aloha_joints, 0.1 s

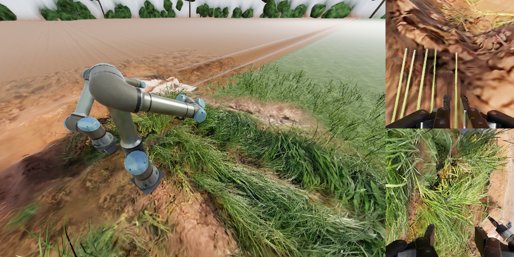R joints 65 -83 114 -87 -47 -46, 461 -144 358, -9 79 -60, -9 59 80, 55. L joints 109 -35 66 -96 -68 40, 555 717 131, -50 23 -84, 42 91 0, 16. Camera -82 -706 969, 58 39 -71, 55 -83 0
[1.900, -0.611, 1.152, -1.678, -1.191, 0.690, 0.18, 1.139, -1.441, 1.983, -1.525, -0.825, -0.795, 0.63]

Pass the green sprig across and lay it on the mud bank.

[1.900, -0.629, 1.147, -1.656, -1.191, 0.691, 0.22, 1.139, -1.441, 1.983, -1.525, -0.825, -0.795, 0.63]
